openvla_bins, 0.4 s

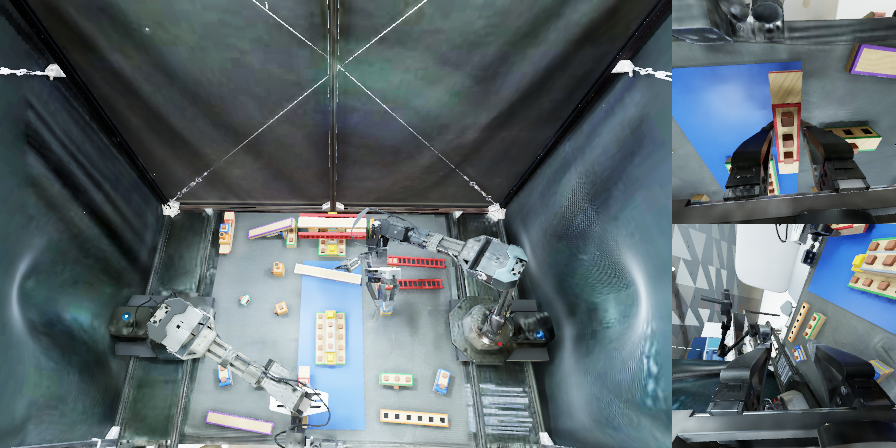R 128 224 1028, -1 100 -8, -31 8 95, 46. L -94 497 1087, 0 45 89, -100 -1 0, 31. Camera 1233, 1 -45 -89

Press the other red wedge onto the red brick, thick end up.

128 128 128 128 128 128 174 130 133 136 126 127 126 0
